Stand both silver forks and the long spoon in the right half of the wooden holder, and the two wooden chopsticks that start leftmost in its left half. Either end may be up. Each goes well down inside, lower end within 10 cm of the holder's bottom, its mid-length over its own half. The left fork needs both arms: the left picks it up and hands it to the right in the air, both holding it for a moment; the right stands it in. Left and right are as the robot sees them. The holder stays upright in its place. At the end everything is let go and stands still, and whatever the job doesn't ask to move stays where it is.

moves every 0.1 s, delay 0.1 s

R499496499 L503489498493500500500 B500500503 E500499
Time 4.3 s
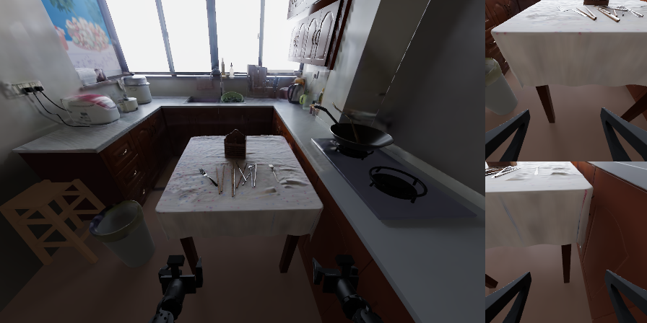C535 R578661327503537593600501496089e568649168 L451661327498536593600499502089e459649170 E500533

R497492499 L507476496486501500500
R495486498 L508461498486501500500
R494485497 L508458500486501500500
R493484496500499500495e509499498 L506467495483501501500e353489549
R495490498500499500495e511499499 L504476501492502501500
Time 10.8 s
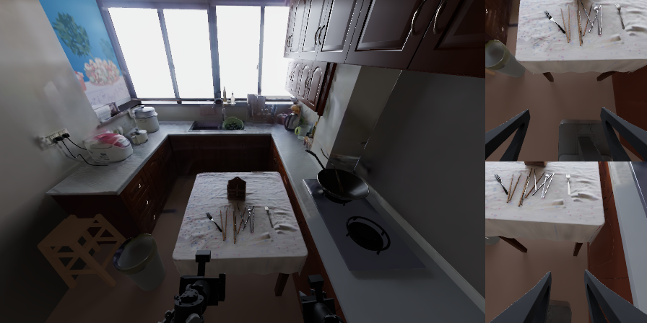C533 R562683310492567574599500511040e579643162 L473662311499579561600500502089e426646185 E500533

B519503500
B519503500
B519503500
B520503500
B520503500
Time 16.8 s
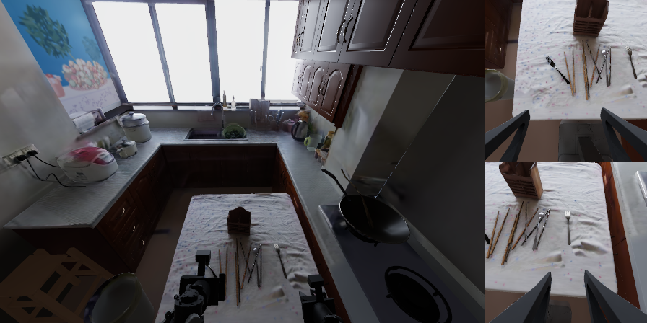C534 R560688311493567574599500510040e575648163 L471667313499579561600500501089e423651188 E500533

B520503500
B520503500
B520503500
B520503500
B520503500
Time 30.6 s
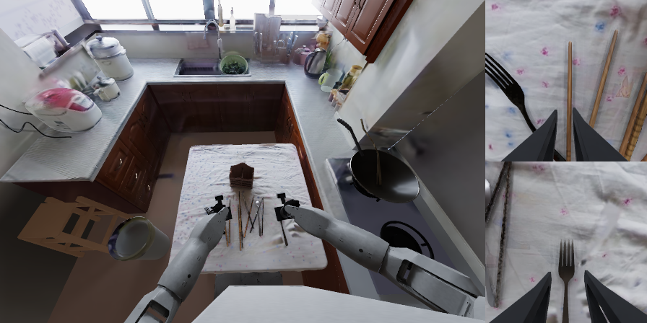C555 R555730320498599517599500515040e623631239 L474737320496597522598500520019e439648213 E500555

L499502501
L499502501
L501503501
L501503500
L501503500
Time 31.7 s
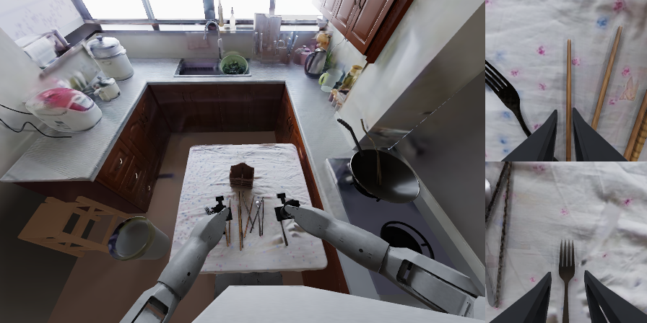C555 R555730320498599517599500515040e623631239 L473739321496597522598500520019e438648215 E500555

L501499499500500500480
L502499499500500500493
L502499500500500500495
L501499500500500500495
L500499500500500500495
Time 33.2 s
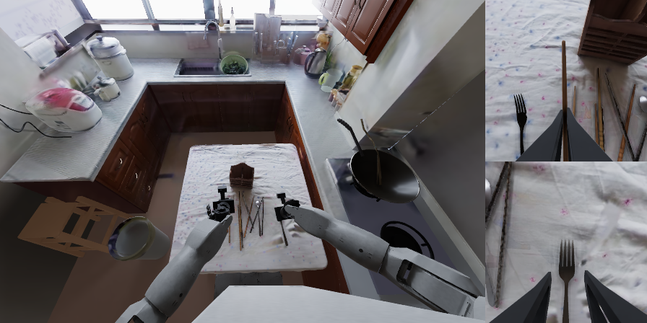C555 R555730320498599517599500515040e623631239 L479710335497575566600498507005e429646208 E500555

L507459529518507502495
L507459530519506501495e492498508
L507460529519506501495e495498509
L510461526518506501495
L507476515510504501495
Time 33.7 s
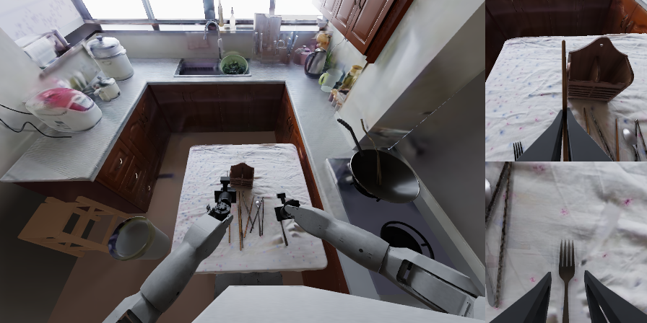C555 R555730320498599517599500515040e623631239 L483691349504550586600500495005e425644211 E500555

L501489507503501501495
L500497501
L500498500
hold
L501498500
hold
L501498500
L500498500
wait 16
L503492508505501499495
L506485517509502498495
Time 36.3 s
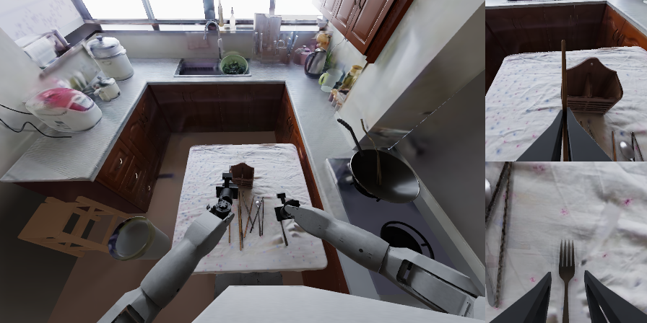C555 R555730320498599517599500515040e623631239 L484687352505545589600501494005e424644215 E500555

L509476528514503498495
L511471535517503498495
L512467538519503497495
L513469537519503497495
L513470536518503498495
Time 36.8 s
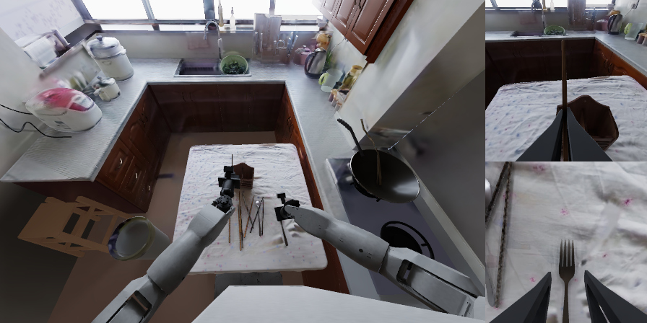C555 R555730320498599517599500515040e623631239 L489674367511517598599499489005e428645223 E500555

L513471536518503498495
L512484532517503497495e524502525
L511499528515502497495e528502524
L508521512507501499495
L503535500
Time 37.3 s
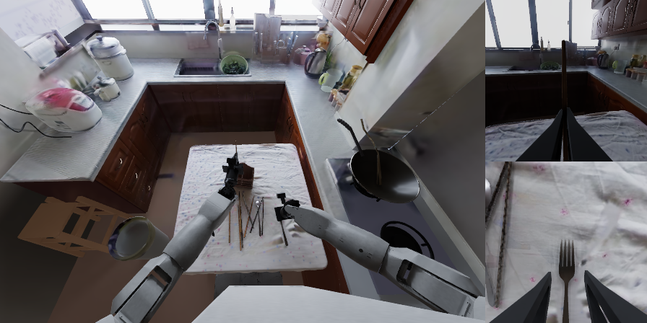C555 R555730320498599517599500515040e623631239 L494669382515490598599498485005e436646234 E500555

L501531495
L499531496
L500532496
L502526496
L504523496
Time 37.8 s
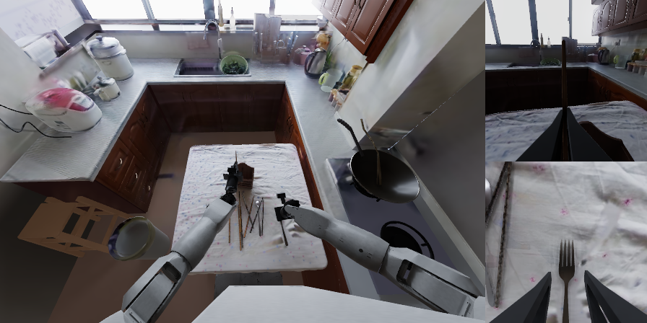C555 R555730320498599517599500515040e623631239 L493687378515493599599500485005e442646235 E500555

L502519498
L501520499e516500504
L501519498e515500503
L503512499
L502509499
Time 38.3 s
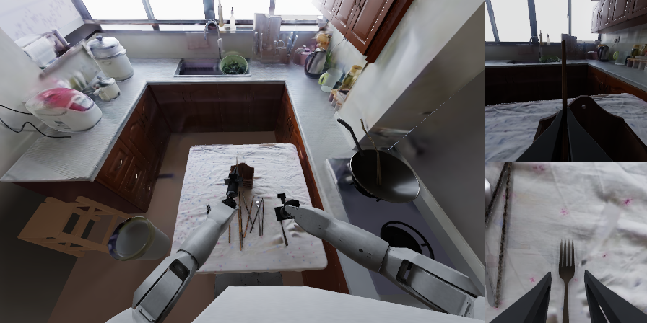C555 R555730320498599517599500515040e623631239 L494696377515492598599499484005e447647236 E500555

L501503500501500500515
L501499501501500500515
L501498501500501500512
hold
hold
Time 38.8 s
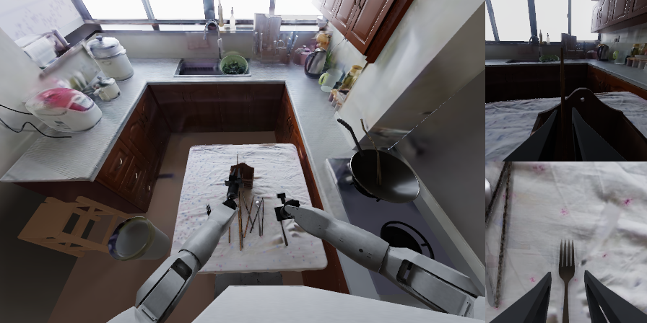C555 R555730320498599517599500515040e623631239 L494697377516491598599499484018e448647236 E500555

hold
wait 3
L498496491497500500500
L497493482493500501500
L494493471488500501500
L490502461483499502500
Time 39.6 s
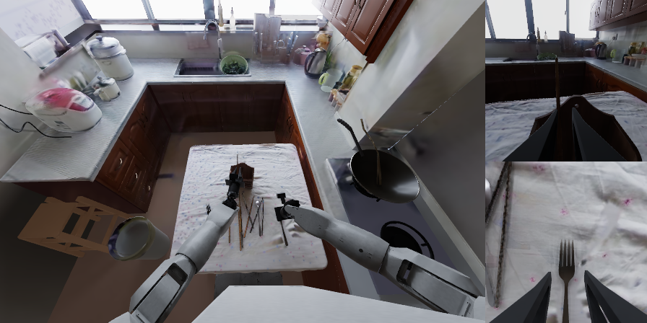C555 R555730320498599517599500515040e623631239 L496693373517500598598498482018e443647230 E500555

L489508462481498502500
L491510468481498502500e486499467
L493511474482497502500e493499475
L496510476483497501500
L496511476482498501500
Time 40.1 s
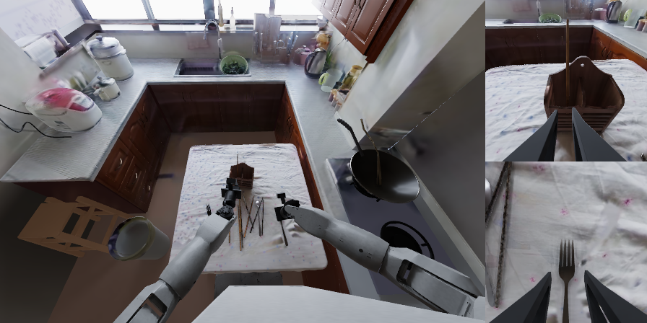C555 R555730320498599517599500515040e623631239 L491700357513533593599497488018e435647216 E500555

L494513476482498501500
L492514476482497501500
L493514476481497501500
L495512476482498501500
L496511477482498501500
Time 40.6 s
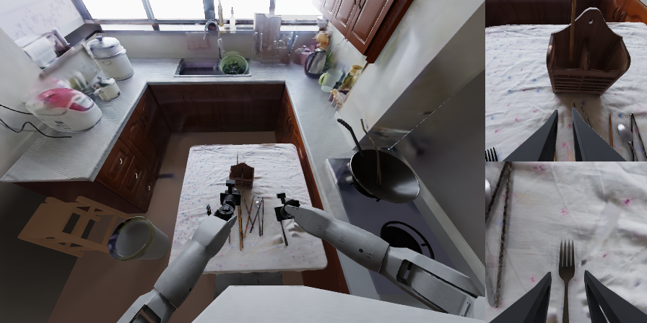C555 R555730320498599517599500515040e623631239 L488707346508563577600496493018e435647211 E500555

L495512477482497501500e513502492
L497512477482497501500e516502493
L500513475482497501500
L499512476482498501500
L499513476481498500500
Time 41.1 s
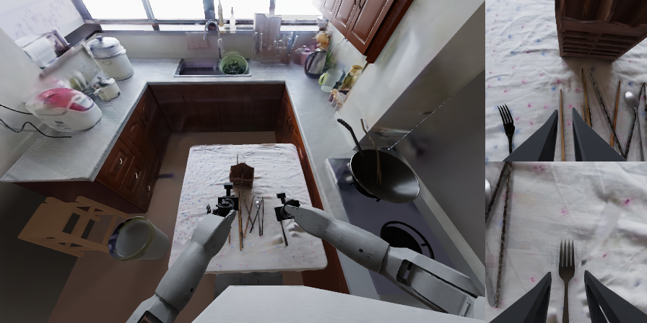C555 R555730320498599517599500515040e623631239 L485714334503585553600498498018e439648209 E500555

L497513478482497501500
L498517482483498501500e509501509
L502520485485499500500e504500513
L498517490489500500500
L494511499494499501500
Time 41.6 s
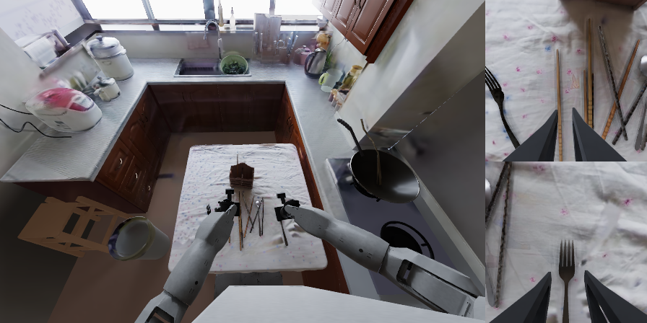C555 R555730320498599517599500515040e623631239 L484723324501596527600498502018e445649211 E500555

L498511500495499501500
L500511500496500500500
L501508500497500500500e491497512
L499506500497500500500e489497511
L495506501
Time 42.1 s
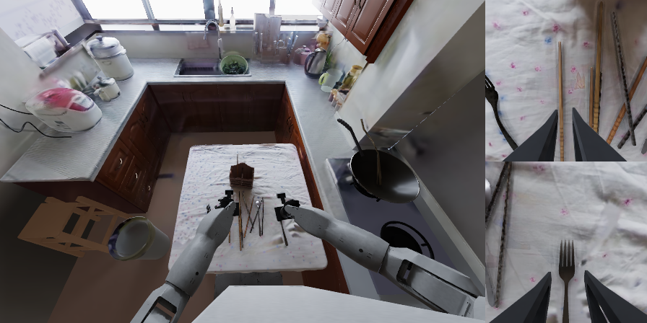C555 R555730320498599517599500515040e623631239 L486728323502598520600497502018e444649216 E500555

L494506502498499501500
L497507500497500501500
L499504500e488496510
Le488496508
L496498502
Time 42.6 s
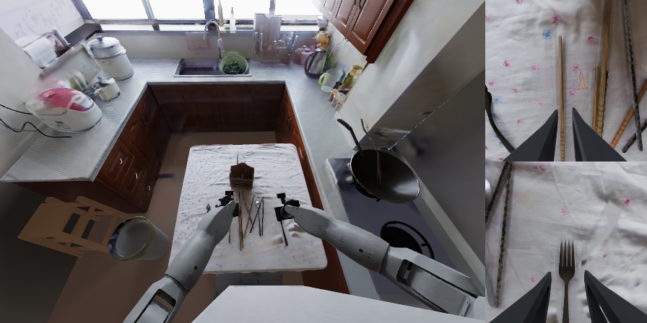C555 R555730320498599517599500515040e623631239 L486731323502599516600498501018e442649219 E500555

L491498504
L497499500
hold
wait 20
L500502500
L499505500500499500500
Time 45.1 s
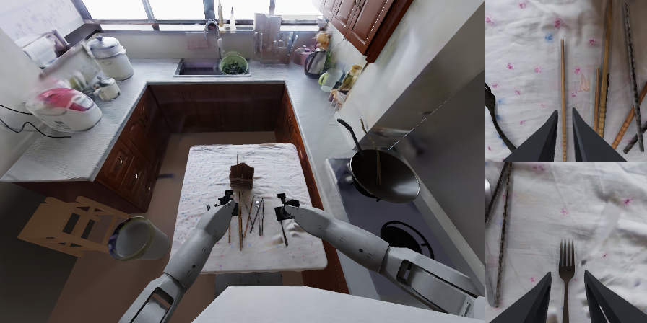C555 R555730320498599517599500515040e623631239 L483731325501598517600499503018e440648221 E500555

L499506500
L500507499e489496508
L500506501e486495511
L495505503501499501500
L492505504
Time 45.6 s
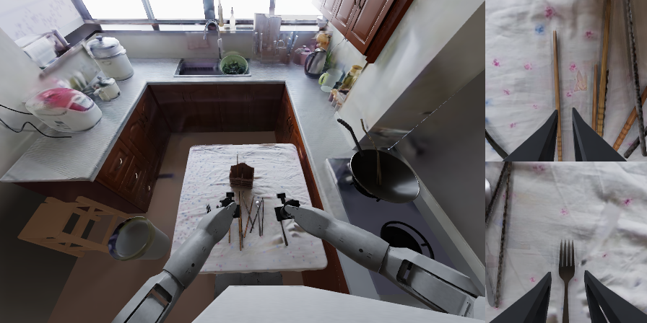C555 R555730320498599517599500515040e623631239 L484734324500598518600499503018e437647223 E500555

L498506501e492496508
L500506500e490495510
L498504502
L496503503
L498503501
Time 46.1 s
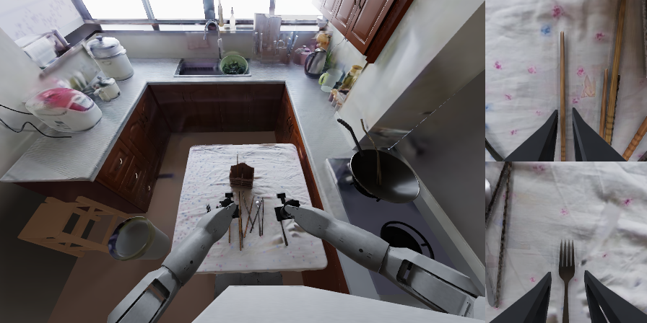C555 R555730320498599517599500515040e623631239 L483737324499598518600500504018e434646225 E500555

L500503500e493496508
L500504500e491495510
L498503502
L496503503
L498504502
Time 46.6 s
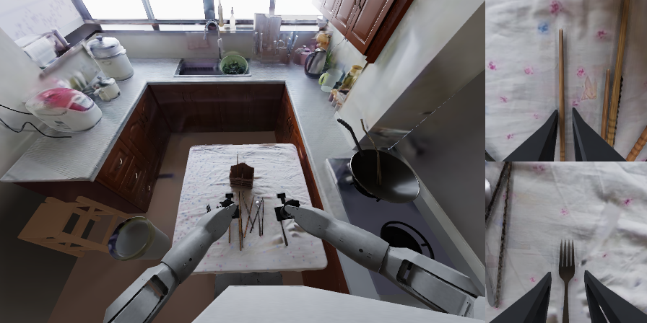C555 R555730320498599517599500515040e623631239 L484739324500598518600500504018e433646228 E500555

L498506501
L500500500
L500500500500500500500
hold
hold
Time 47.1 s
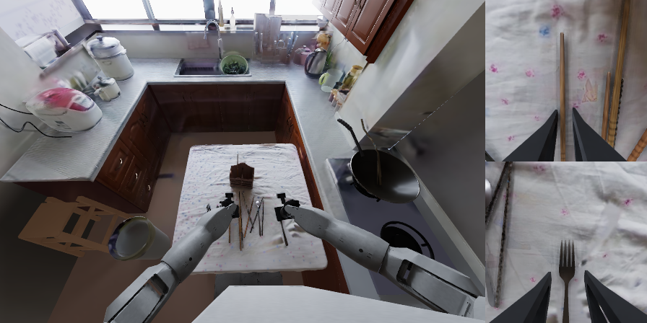C555 R555730320498599517599500515040e623631239 L483739324500598518600500503018e433646228 E500555

L500500499500500500481
L500501499500500500481
L502501499499500499494
L501500499499500499495
L501500499500500499495
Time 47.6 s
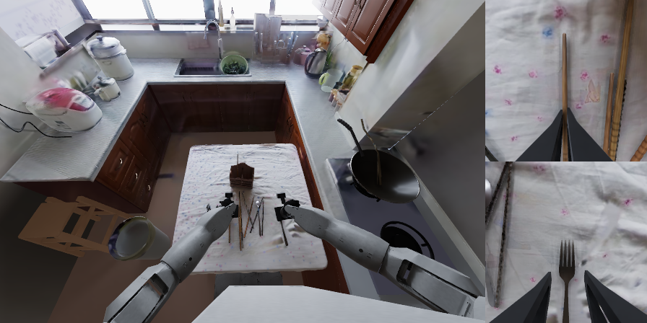C555 R555730320498599517599500515040e623631239 L483739325499598518600501503005e432646228 E500555

L501500500500500499495
L501489501504500500495
L501478501509500500495
L502464504515501500495
L499460506517501501495
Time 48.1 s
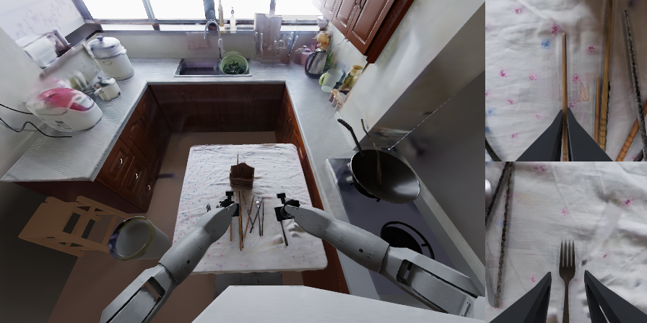C555 R555730320498599517599500515040e623631239 L485731327501595530600498503005e429645225 E500555

L499460512518502501495
L502461517519503501495
L504462519519503500495
L503461521519503500495e493498490
L503460521519503500495e496499489
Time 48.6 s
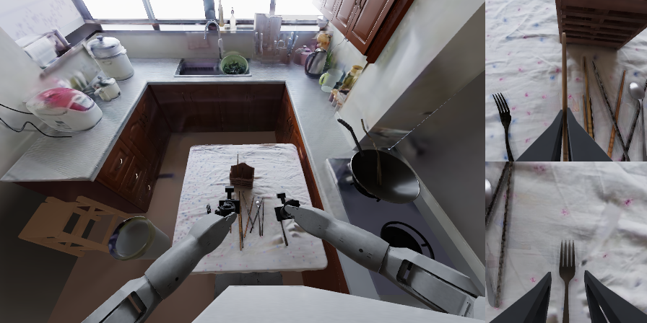C555 R555730320498599517599500515040e623631239 L485712336502580560600499498005e421643220 E500555

L504462518519502500495
L508464516518503499495
L506463518518503500495
L502461521519503501495
L502460521519503500495e498499499
